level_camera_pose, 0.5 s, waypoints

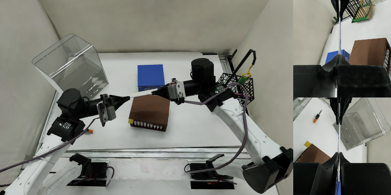R 27 537 327, -98 18 -10, -19 -62 76, 2. L -84 551 312, 96 5 28, 19 62 -76, 2. Camera 882, -1 87 50, 100 1 0
R507634332402518490481438576002 L479638328596505528519562424002

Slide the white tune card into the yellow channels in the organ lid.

R507634332402519490480438576000 L479638328596505528519561423000
